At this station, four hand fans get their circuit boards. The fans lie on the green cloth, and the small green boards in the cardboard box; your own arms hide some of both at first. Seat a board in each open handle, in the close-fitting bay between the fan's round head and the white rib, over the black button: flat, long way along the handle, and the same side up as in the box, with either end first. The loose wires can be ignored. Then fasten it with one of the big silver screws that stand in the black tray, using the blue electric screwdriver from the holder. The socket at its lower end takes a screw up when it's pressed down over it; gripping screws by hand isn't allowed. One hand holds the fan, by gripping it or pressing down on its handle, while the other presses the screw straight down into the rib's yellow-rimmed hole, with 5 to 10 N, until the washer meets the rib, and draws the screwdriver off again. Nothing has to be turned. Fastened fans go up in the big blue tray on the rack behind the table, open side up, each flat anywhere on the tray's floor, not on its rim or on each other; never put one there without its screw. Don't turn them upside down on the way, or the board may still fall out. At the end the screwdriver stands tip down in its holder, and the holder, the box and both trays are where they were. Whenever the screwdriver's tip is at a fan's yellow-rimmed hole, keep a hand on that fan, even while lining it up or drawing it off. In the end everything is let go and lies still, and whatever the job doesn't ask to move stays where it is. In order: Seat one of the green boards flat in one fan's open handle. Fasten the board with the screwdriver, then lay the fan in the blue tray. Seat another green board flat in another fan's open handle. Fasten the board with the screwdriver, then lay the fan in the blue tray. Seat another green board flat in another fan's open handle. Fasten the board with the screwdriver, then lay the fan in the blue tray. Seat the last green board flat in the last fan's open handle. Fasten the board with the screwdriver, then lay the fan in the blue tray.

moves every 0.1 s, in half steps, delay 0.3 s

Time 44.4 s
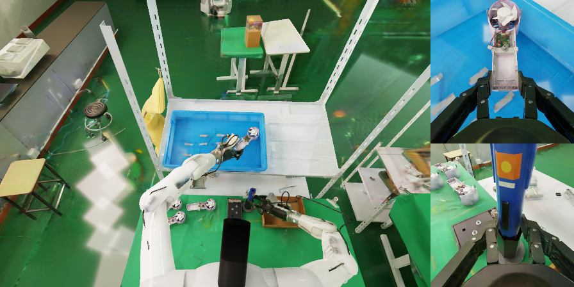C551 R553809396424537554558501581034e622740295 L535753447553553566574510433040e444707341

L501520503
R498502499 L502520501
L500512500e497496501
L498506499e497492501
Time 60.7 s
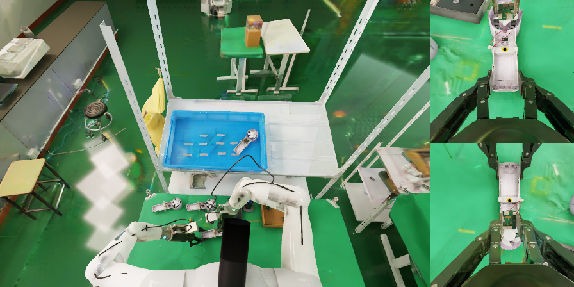C551 R509816355476597492478503598022e580705345 L490831351573566518524500403041e400737288

R492516497
R494514498
R494514501502498501490
R493514500
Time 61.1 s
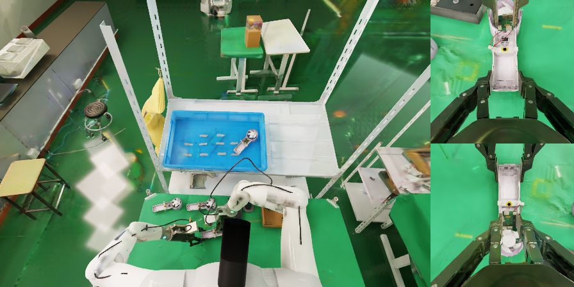C551 R508820355477597493478502598022e579708345 L490831351573566518523500403041e400737288

R494512498
R497506498
hold
hold
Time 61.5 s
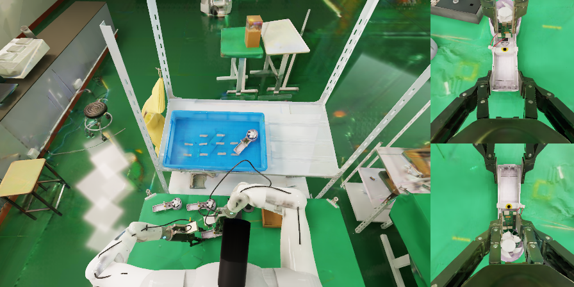C551 R507823355476597493478501597022e578709344 L490831351573566518523500403041e400737288

hold
R499506502
R501512503
R503516502500502500490
R502510501
R502510501
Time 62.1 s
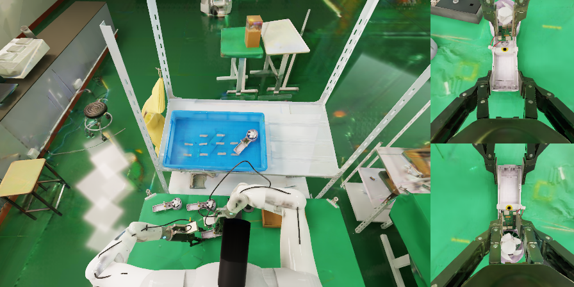C551 R507824355476597493477501597022e578710344 L490831351573566518523500403041e400737288

R502512501
R502510501
hold
hold
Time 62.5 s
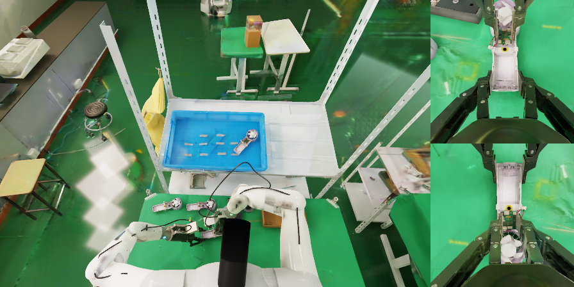C551 R507827355476597493478501598022e578712344 L490831351573566518523500403041e400737288

hold
hold
R500500500500500500514
R500500500500500500510
R500500500500500500507
